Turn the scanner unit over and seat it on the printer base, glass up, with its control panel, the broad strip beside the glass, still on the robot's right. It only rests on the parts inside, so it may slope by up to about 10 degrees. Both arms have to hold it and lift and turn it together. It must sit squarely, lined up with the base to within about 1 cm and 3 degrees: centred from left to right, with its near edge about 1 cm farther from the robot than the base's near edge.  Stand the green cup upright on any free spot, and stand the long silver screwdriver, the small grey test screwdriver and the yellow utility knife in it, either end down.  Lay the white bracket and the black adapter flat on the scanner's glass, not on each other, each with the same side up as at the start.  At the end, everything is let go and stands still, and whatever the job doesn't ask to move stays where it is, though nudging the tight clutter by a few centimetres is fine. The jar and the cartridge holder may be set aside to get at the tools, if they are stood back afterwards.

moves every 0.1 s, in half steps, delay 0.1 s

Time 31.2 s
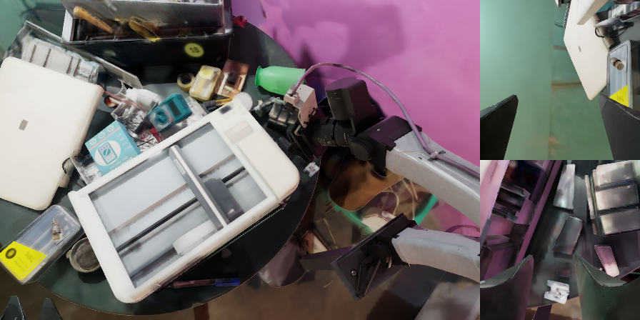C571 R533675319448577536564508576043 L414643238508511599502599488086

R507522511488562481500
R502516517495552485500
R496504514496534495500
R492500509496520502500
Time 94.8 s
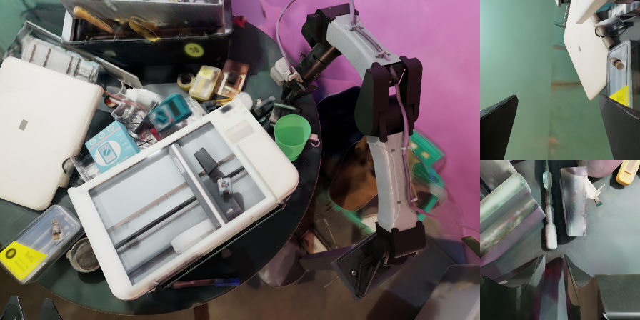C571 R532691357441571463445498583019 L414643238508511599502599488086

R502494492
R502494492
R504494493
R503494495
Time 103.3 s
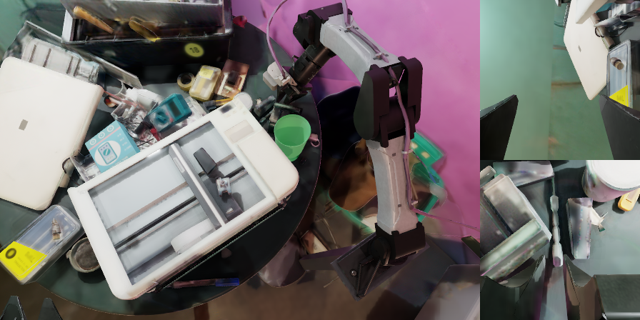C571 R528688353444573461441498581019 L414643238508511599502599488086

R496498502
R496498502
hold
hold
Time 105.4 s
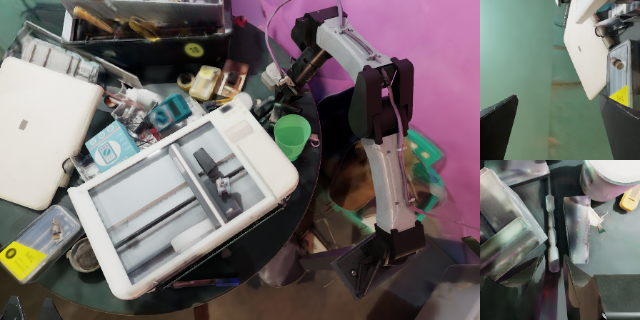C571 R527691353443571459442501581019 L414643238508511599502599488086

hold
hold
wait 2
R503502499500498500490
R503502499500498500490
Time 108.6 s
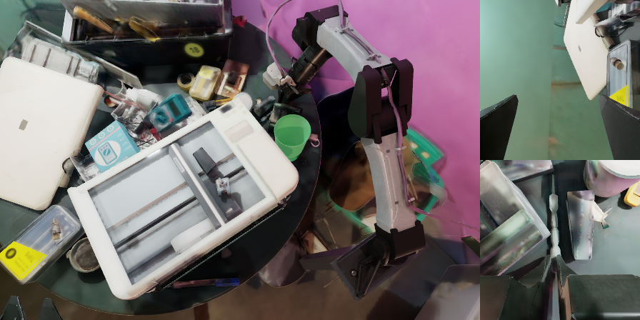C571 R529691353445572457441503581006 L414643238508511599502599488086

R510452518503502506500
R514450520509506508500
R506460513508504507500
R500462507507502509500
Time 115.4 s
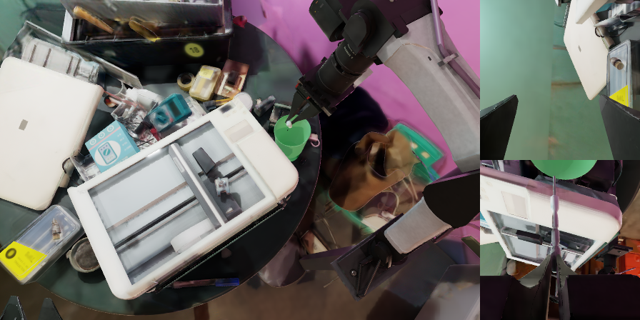C571 R525636316470595491565514425005 L414643238508511599502599488086

hold
hold
hold
hold
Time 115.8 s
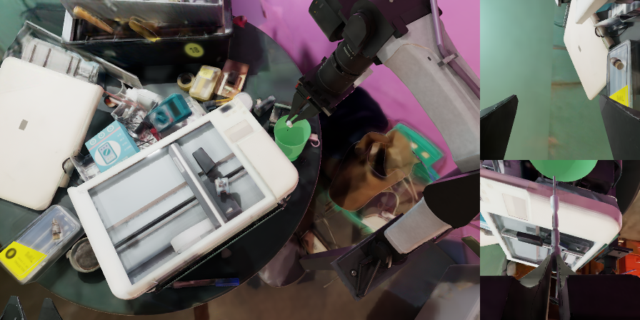C571 R525637317470595492565514425005 L414643238508511599502599488086

hold
R498508503496510500500
R496514507495520497500
R493522512490532494500
R491526516488542493500
R494538518485540489500
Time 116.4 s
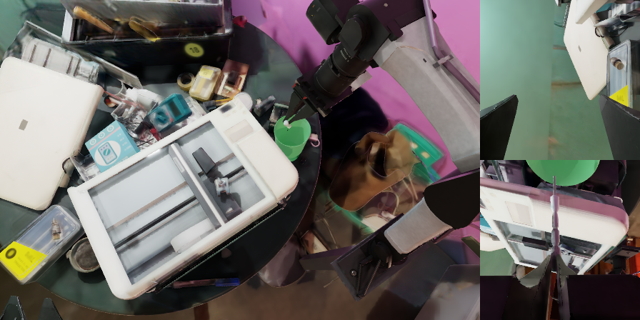C571 R524640318470595492556511418005 L414643238508511599502599488086

R500550516484534488500
R505566515484522488500
R511582516483512485500
R517594515481506484500
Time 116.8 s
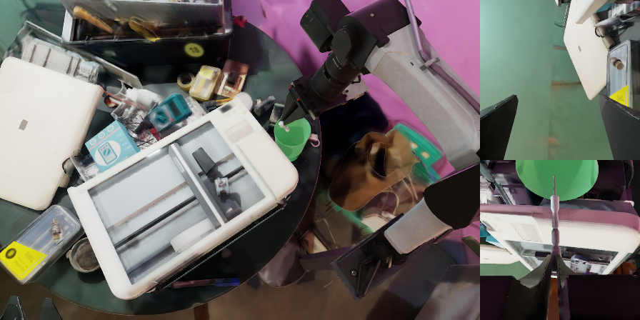C571 R524647319473596490546504411005 L414643238508511599502599488086

R518602517481502484500
R520594514483500485500
R521582515485500486500
R521570512486498487500
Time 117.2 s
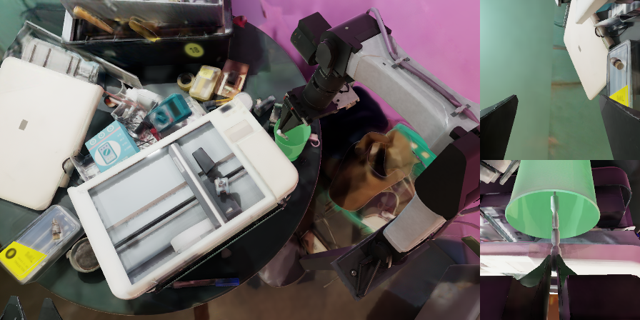C571 R525660321479596484545495411005 L414643238508511599502599488086

R521566512487498490500
R517552510489498491500
R515536506491498495500
R510524506493498496500
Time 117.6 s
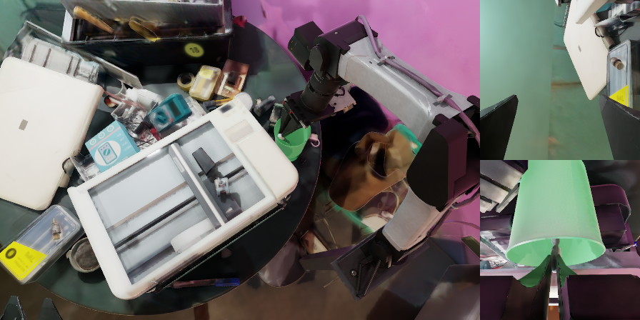C571 R527666322482596481545491411005 L414643238508511599502599488086

R510520506495498497500
R510520506495500497500
R510520506495500497500
R507518504
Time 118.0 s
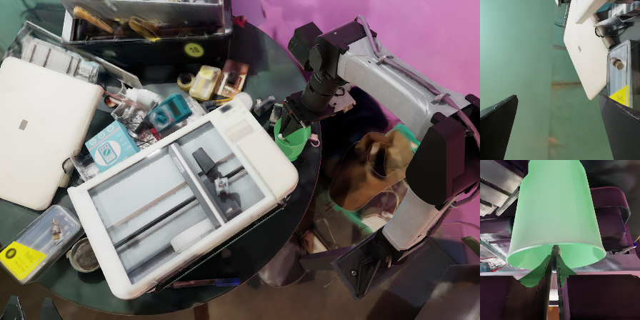C571 R527667322482596479545489411005 L414643238508511599502599488086

R504512500
R503506499
hold
hold
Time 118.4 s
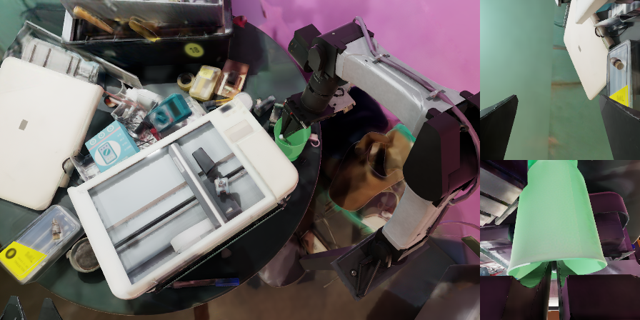C571 R528668322483596478546488412005 L414643238508511599502599488086

hold
hold
R500500500500500500514
R500500500500500500512
R500498500500500500508
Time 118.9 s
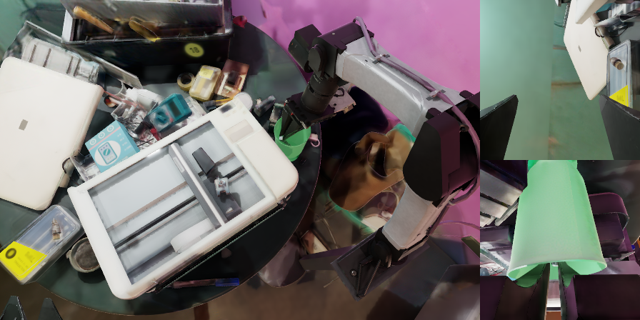C571 R528668322483596478546488412017 L414643238508511599502599488086

hold
hold
hold
R501480503
R501462503
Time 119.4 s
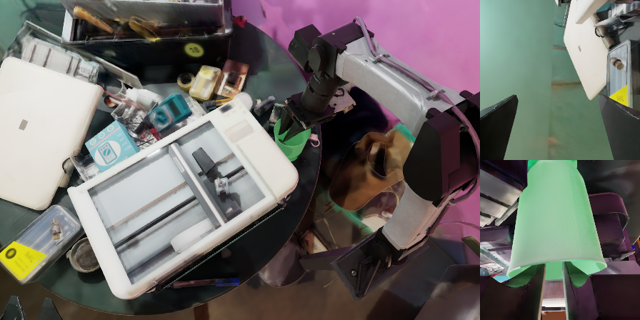C571 R528668322483596478546488412017 L414643238508511599502599488086

R498438511515500506500
R496424519529502514500
R498416515535494520500
R500408512537486524500
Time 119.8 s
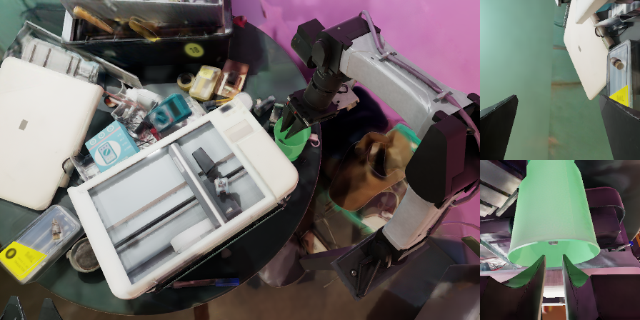C571 R529660323479597486546497411017 L414643238508511599502599488086

R498432508529466526500
R494456506522448527500
R485466517523430532500
R477468528526420538500
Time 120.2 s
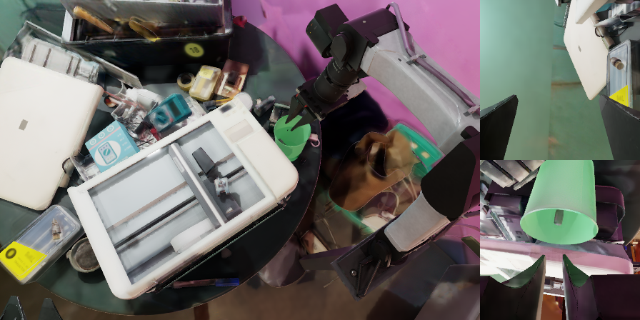C571 R529655326472595491565512425017 L414643238508511599502599488086

R472480539531414542500
R470486547535410544500
R467490560544408544500
R466496566550408545500
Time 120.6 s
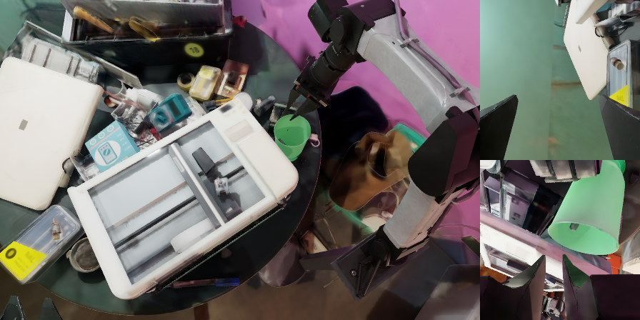C571 R526656334459591491585534460017 L414643238508511599502599488086

R466502570554410546500
R466508573555412544500
R465514575559412542505
R466518578563414539505
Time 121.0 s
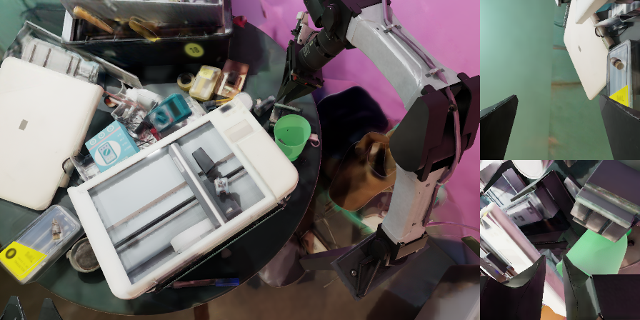C571 R523662347447585494584553508020 L414643238508511599502599488086

R464522577566414538500
R464524577567416539500
R464526574568416538500
R464528569569418536500
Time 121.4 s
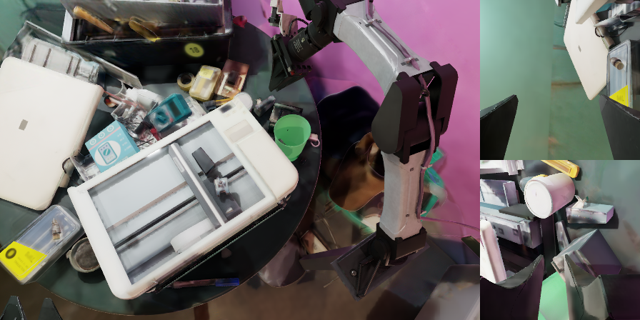C571 R519669358438579496567555550021 L414643238508511599502599488086

R463528564571418537500
R461526558570420539500
R462524549569420540500
R460522541568422542500
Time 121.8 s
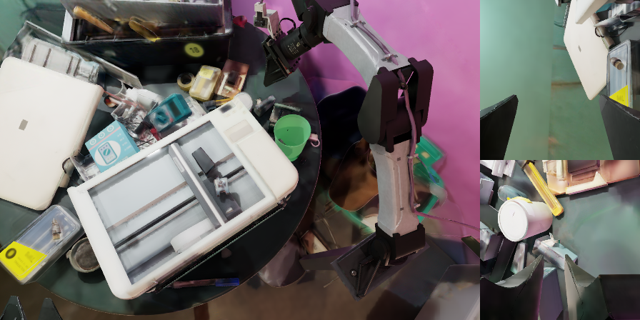C571 R516679367429570493529538588021 L414643238508511599502599488086

R459514527561428543500
R459504515554434543500
R461494507542446539500
R465488500533456535500
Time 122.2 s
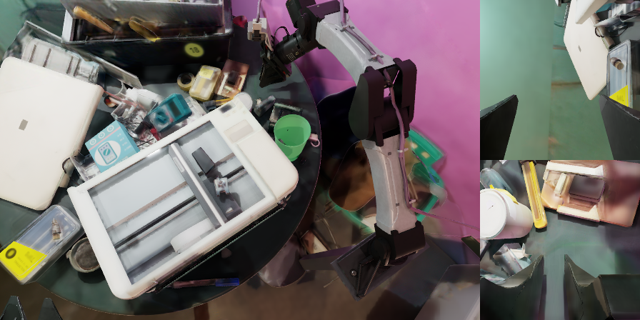C571 R513684369423563486499520598021 L414643238508511599502599488086

R471482502522472529500
R476478502515484522500
R481474501508490518500
R484478500504494514500
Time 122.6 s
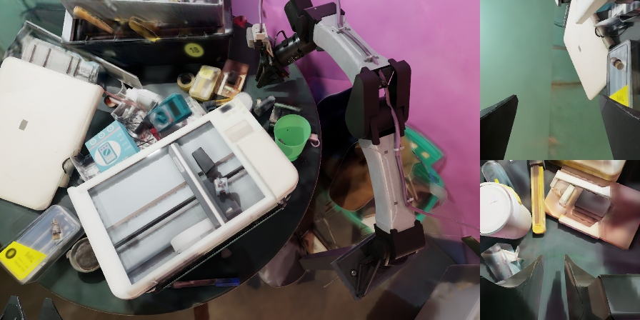C571 R511684369421559483487511599021 L414643238508511599502599488086

R485478498502496513500
R487478499500498512500
R489480498498498511500
R491484499500498507500
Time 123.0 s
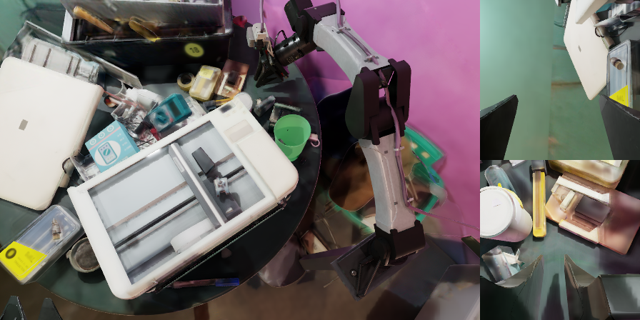C571 R510683369419556482485510598021 L414643238508511599502599488086

R495488501
R497496501
hold
hold
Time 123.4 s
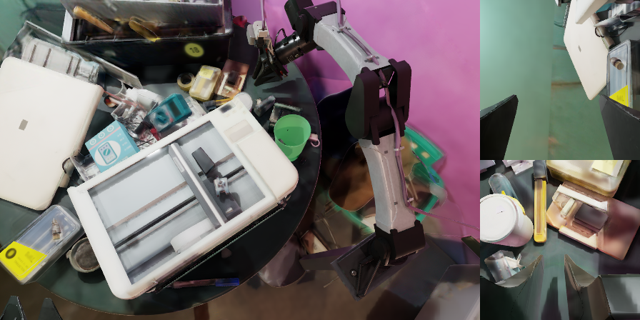C571 R509681369418554482485509598021 L414643238508511599502599488086

hold
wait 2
R487514490498498499506
R472524481497496498506
R465534473495494497500
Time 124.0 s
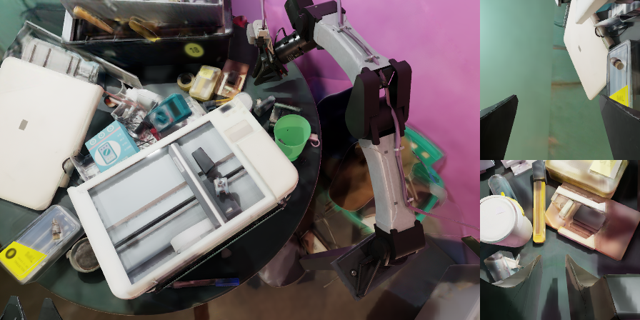C571 R508681370417554483484506599027 L414643238508511599502599488086

R459544460490492494500
R459548455486492492500
R467550457486494492500
R481548468488498493500
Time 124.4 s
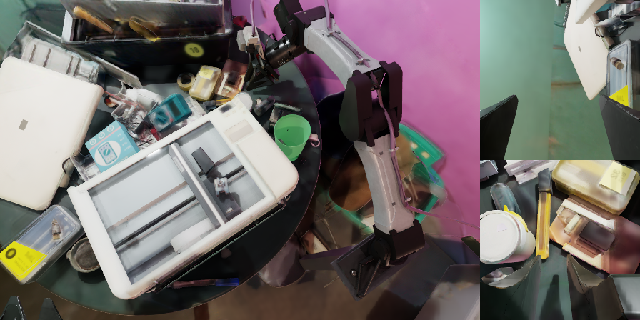C571 R502685366419554478479509597027 L414643238508511599502599488086

R492546474488500493500
R499546478486500492500
R500546479486500492500
R498538483488500493500
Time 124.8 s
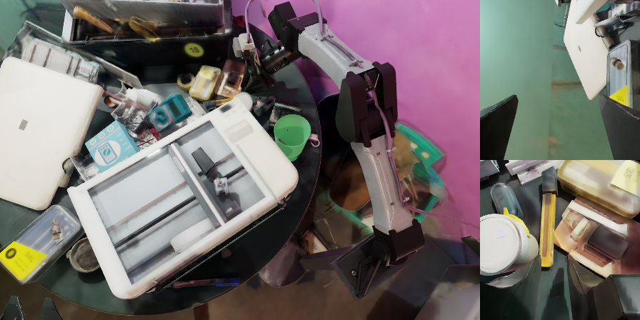C571 R502689364419554476479512597027 L414643238508511599502599488086

R498522487494500494500
R496510491
R496508491
R497508489
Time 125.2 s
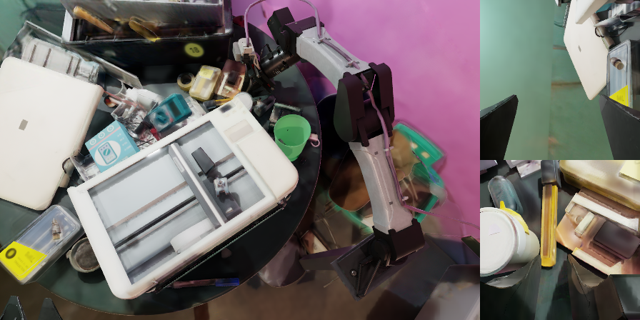C571 R502691364420554475479514597027 L414643238508511599502599488086

R497508489
R497508489
R498508492
R500508493
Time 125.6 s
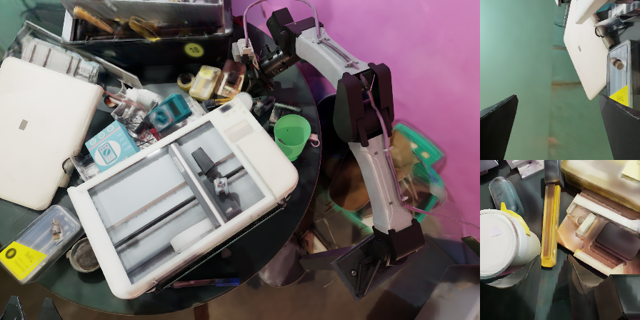C571 R502692363420555474479515597027 L414643238508511599502599488086

R502506497
R502504497
R502504497
R502504497
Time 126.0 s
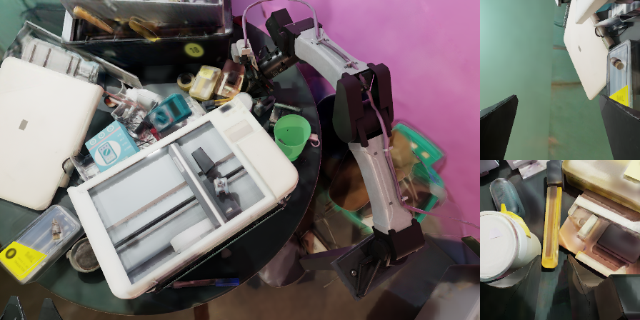C571 R501692363420555474479515597027 L414643238508511599502599488086

R502504497
R502504497
R503504499
R503504499
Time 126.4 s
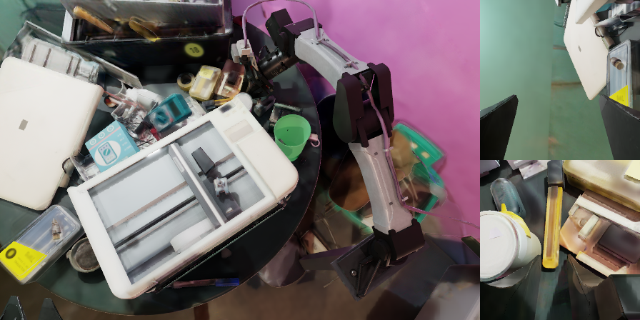C571 R501692362420555474479515597027 L414643238508511599502599488086

R502504501
R502504501
R498504499
R494506499
R495504497
R497504498
R498504499
R498504499
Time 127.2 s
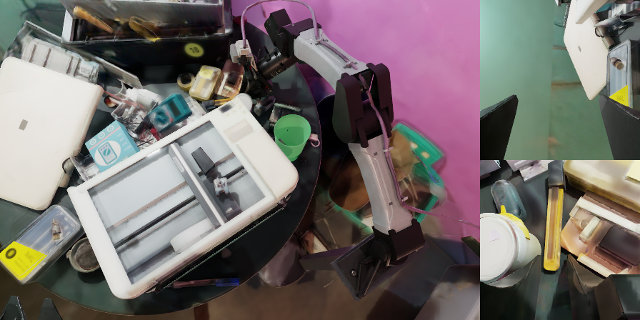C571 R501692362420555474480516597027 L414643238508511599502599488086

R498504499500500500474
R498504499500500500474
R501504498500500500486
R502502501500500500486
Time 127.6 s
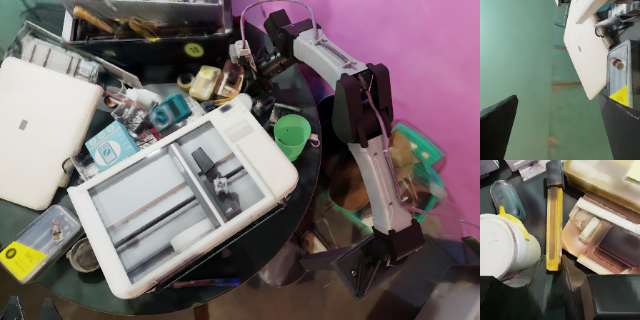C571 R501692362420555475480515597016 L414643238508511599502599488086

R500504500498500499486
R500502500
hold
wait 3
R501502503
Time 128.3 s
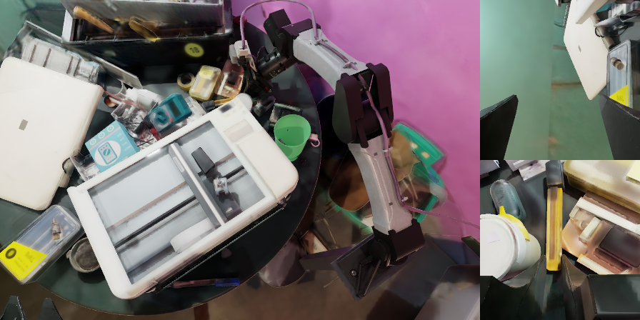C571 R501692362421556475480515597016 L414643238508511599502599488086

hold
hold
hold
hold
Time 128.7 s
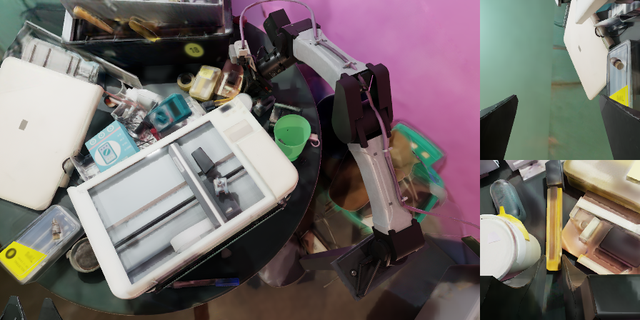C571 R501692362421556474480516597016 L414643238508511599502599488086

hold
R498490503502500504490
R500480504505500503490
R497468505507500504490
R496456507509500505490
R495436509514500508490
R493416512517500510490
R490396513521500512490
R489378515524498514490
R488380512521498515490
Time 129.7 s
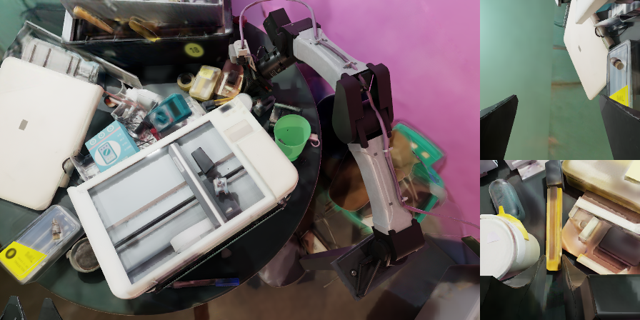C571 R501691363422557476480514597016 L414643238508511599502599488086

R488390512521498515490
R488400512519498516490
R489406510519498516490
R488406509519498516490
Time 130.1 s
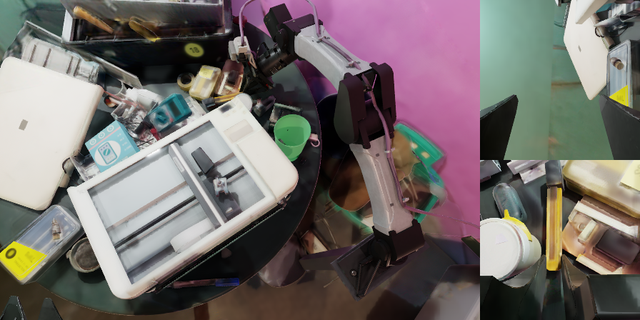C571 R501688363421557477480512597016 L414643238508511599502599488086

R488406509517498515490
R489414507515498514490
R491436504509498512490
R493460500506498510490
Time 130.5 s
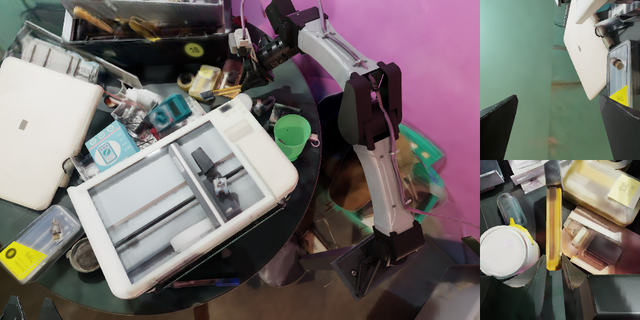C571 R500679364419556480480505598016 L414643238508511599502599488086

R496482500503498506490
R498494499
hold
hold
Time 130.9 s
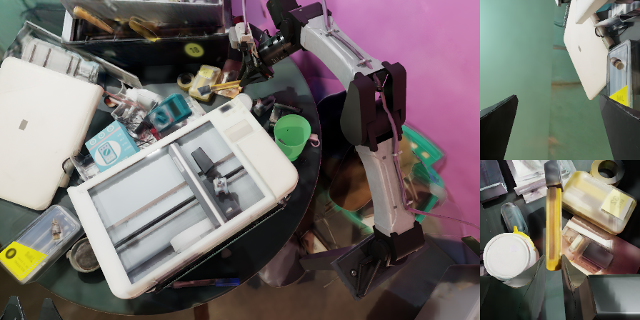C571 R499676364418554480479503598016 L414643238508511599502599488086

hold
hold
R510478503495510497490
R517452507490518497490
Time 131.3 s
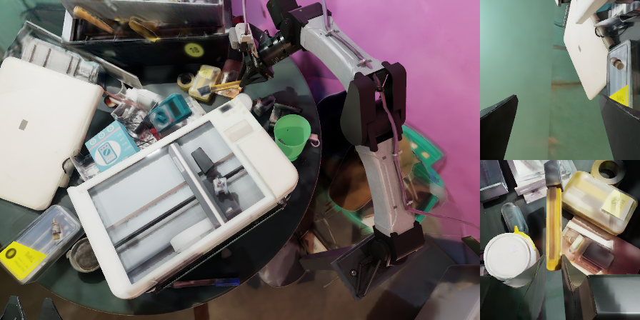C571 R499675364418554481480504598016 L414643238508511599502599488086

R527422505481532493490
R538406499469544489490
R551404484455556483490
R558414472440566476490
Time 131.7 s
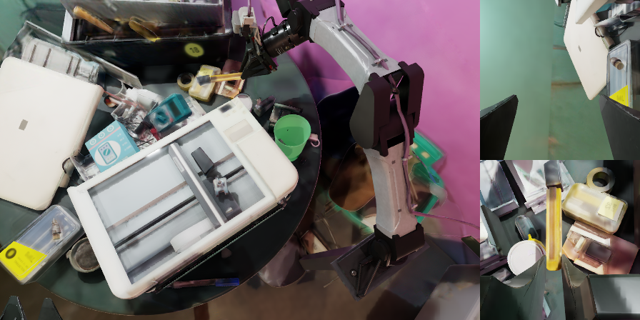C571 R502660362416553488493513599016 L414643238508511599502599488086

R560428454428572472490
R558438444422574471490
R558448437421578468490
R557452434422580466490
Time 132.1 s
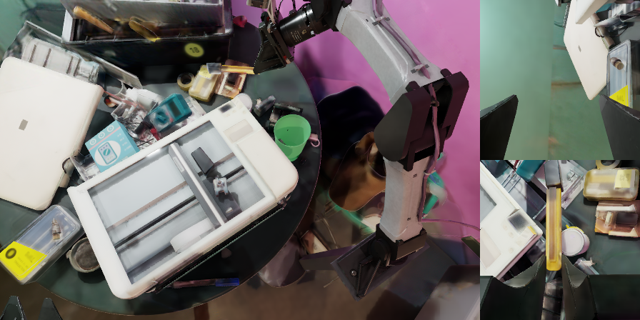C571 R509645352420559495526543587016 L414643238508511599502599488086

R556458428423582464490
R554462427425582465490
R551468425428584465490
R547472423431584464490
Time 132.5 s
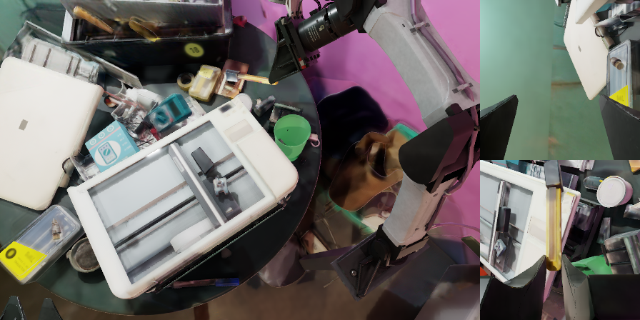C571 R517635338428570498559562551016 L414643238508511599502599488086

R544478424433586463490
R539482425434588462490
R533492429437588461490
R528498436441588463490
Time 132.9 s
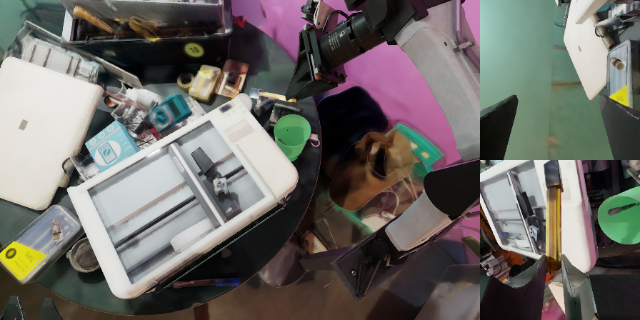C571 R524627321441581499581559498016 L414643238508511599502599488086

R524508451445590463490
R521514464447590464490
R515520483454584468490
R512526500460578470490
